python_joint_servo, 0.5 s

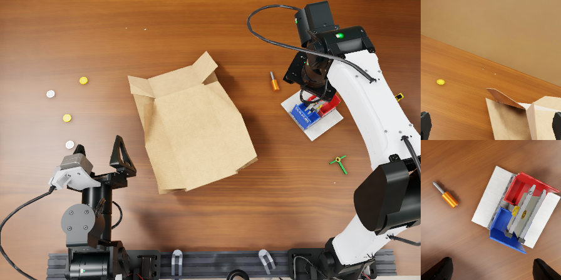R joints 12 106 96 -68 12 41, 392 -196 165, 23 -15 -96, -51 -86 1, 61. L joints 4 1 2 -5 -1 -20, 242 263 185, 100 6 -7, 8 -94 34, 92. Camera 29 37 896, 30 -1 -95, -1 -100 0
right.servo_j([0.215, 1.857, 1.678, -1.184, 0.204, 0.714])
right.gripper.move(0.061)
left.servo_j([0.064, 0.016, 0.039, -0.085, -0.016, -0.353])
left.gripper.move(0.092)

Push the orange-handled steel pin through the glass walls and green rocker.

right.servo_j([0.168, 1.833, 1.465, -1.031, 0.312, 1.060])
